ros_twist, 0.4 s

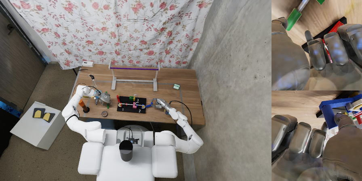R 456 -180 66, 3 71 -71, -100 4 0, 17, tips -58 -148 234, -56 -175 235, -29 -143 139, -8 -144 135, 11 -149 126. L 437 281 53, 17 4 -99, 26 -97 0, 42, tips -68 141 222, -67 194 223, -33 154 124, -12 156 120, 8 162 113. Camera -193 -43 1420, 51 2 -86, 5 -100 0

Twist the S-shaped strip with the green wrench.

right_twist: {linear: {x: 0.080, y: 0.056, z: 0.000}, angular: {x: 0.00, y: 0.00, z: 0.00}}
right_gripper: {position: 0.000}
right_thumb: {thumb_x: 0.000, thumb_y: 0.000, thumb_z: 0.000}
right_index: {index_x: 0.000, index_y: 0.000, index_z: 0.000}
right_middle: {middle_x: 0.000, middle_y: 0.000, middle_z: 0.000}
right_ring: {ring_x: 0.000, ring_y: 0.000, ring_z: 0.000}
right_little: {little_x: 0.000, little_y: 0.000, little_z: 0.000}
left_twist: {linear: {x: 0.000, y: 0.000, z: 0.000}, angular: {x: 0.00, y: 0.00, z: 0.00}}
left_gripper: {position: 0.045}
left_thumb: {thumb_x: 0.000, thumb_y: 0.000, thumb_z: 0.000}
left_index: {index_x: 0.000, index_y: 0.000, index_z: 0.000}
left_middle: {middle_x: 0.000, middle_y: 0.000, middle_z: 0.000}
left_ring: {ring_x: 0.000, ring_y: 0.000, ring_z: 0.000}
left_little: {little_x: 0.000, little_y: 0.000, little_z: 0.000}
